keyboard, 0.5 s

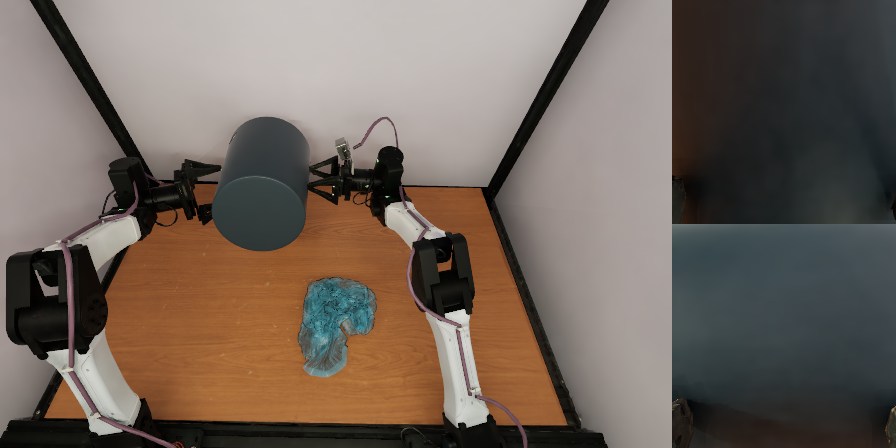R -47 558 589, -100 -5 0, -2 29 96, 90. L -266 561 555, 93 7 37, -4 -96 29, 90. Camera 811, 1 78 63, 100 -1 0

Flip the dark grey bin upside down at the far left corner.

R> a46 r7 w1 k20 q2 L> a41 s16 k19 q6 l5
